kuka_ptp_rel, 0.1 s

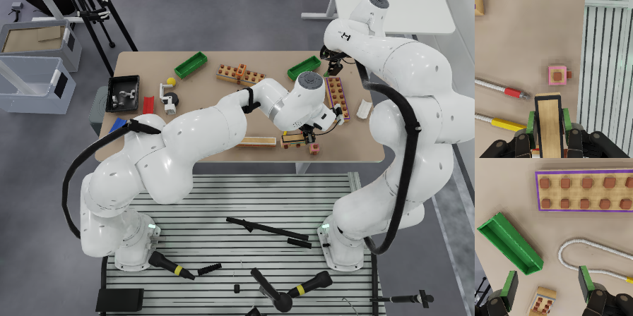R joints 6 9 -5 -112 14 129 81, 630 -360 139, 15 18 -97, -99 -5 -16, 74. L joints -77 32 18 -86 -16 125 30, 322 -261 97, 1 -19 -98, -100 -10 1, 32. Camera -192 -1 1043, 41 1 -91, 0 -100 -1

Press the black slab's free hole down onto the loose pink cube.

R: PTP_REL {A1 -0.10, A2 1.10, A3 -0.03, A4 1.61, A5 -1.19, A6 -1.18, A7 -2.12}
R: GRIP(74.1)
L: PTP_REL {A1 1.54, A2 0.64, A3 -2.41, A4 -0.25, A5 1.35, A6 0.46, A7 0.25}
L: GRIP(0.0)
